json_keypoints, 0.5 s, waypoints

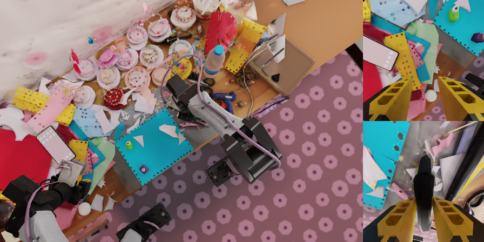R 259 -188 37, -5 0 -100, 53 -84 -3, 28. L 279 276 120, 14 -21 -97, -81 -58 1, 47. Camera 182 -89 899, 8 -6 -99, -57 -82 0
{"right": {"points": [265.5, -187.9, 156.8, 246.7, -167.6, 37.6, 272.2, -207.8, 36.3]}, "left": {"points": [262.2, 301.2, 236.2, 252.0, 256.4, 120.5, 306.3, 295.4, 119.9]}}

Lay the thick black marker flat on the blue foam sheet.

{"right": {"points": [267.2, -187.7, 171.0, 260.6, -179.0, 51.1, 271.3, -195.9, 51.0]}, "left": {"points": [262.2, 301.1, 236.3, 251.7, 256.1, 120.6, 306.3, 295.4, 119.9]}}
